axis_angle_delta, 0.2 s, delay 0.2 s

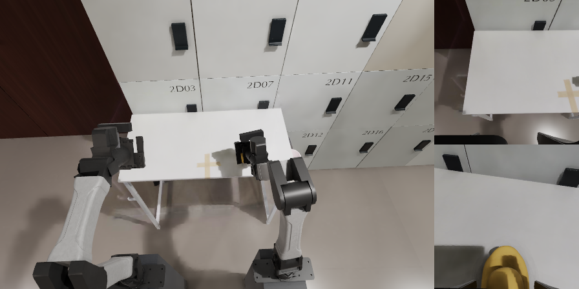R 473 -179 50, 83 17 -52, 21 -98 1, 74. L 330 245 262, 72 -2 -69, -2 -100 1, 74. Camera -123 -47 987, 57 0 -82, -4 -100 -3

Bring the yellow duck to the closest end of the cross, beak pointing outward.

right position: 0.4 0.1 -0.1; rotation: 0.30 0.51 -0.81 0.2
left position: 0.0 0.0 0.0
